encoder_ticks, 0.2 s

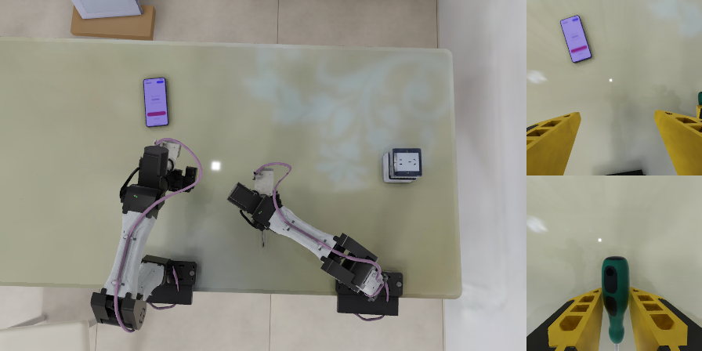R joints 60 114 81 -46 15 55, 238 21 54, 30 2 -95, 6 -100 0, 29. L joints -7 73 62 -54 0 0, 296 274 182, 44 -6 -90, -13 -99 0, 94. Camera 133 14 1422, 12 1 -99, 5 -100 0
2729,3348,2964,1522,2216,2677,29,1968,2877,2758,1438,2052,2053,94

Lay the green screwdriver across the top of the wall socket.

2677,3252,2903,1513,2213,2610,9,1968,2877,2758,1438,2052,2053,94
